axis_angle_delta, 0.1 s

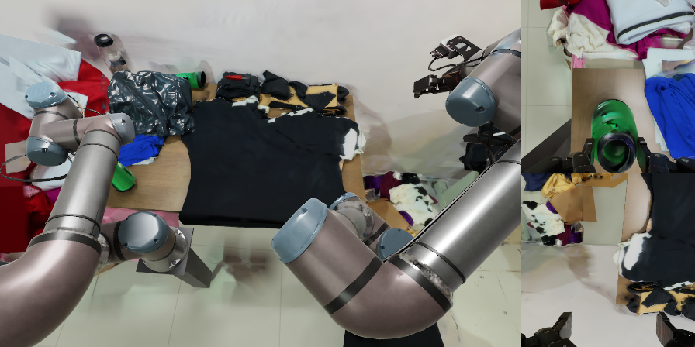R 371 -405 428, 48 0 -88, -1 100 -1, 87. L 233 556 173, 0 0 -100, 100 0 0, 47. Camera -197 22 961, 48 2 -88, 7 -100 2

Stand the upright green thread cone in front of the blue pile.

right gripper: 8.8
left position: -0.1 0.0 -0.7; rotation: -0.44 0.89 -0.11 0.2; gripper: 0.7
